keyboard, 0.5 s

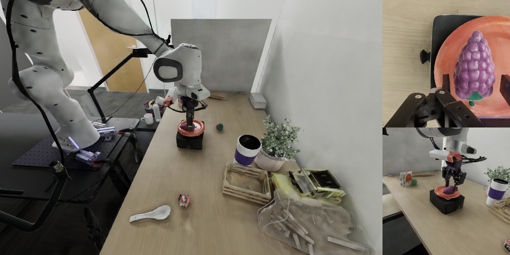R -5 420 552, -1 100 -1, 6 1 100, 60. Camera 539, 0 62 78, 100 0 0

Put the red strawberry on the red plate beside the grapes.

> d14 r55 w9 q7
